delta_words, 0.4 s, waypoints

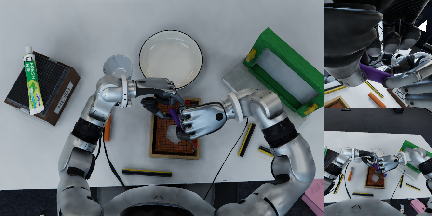R 47 794 162, -52 85 3, 74 43 52, 15, tips 8 -78 134, 6 -106 134, 13 -74 87, 27 -78 83, 40 -81 75. L 29 791 191, 51 54 -67, 85 -17 50, 15, tips -2 80 131, -5 109 131, 5 79 82, 19 82 79, 34 82 75. Camera 947, 0 97 25, 100 0 0

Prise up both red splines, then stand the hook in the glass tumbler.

R right 0 tipaway 0 open 23t497508503i498490503 L down 1 tipaway 0 close 15t500500500
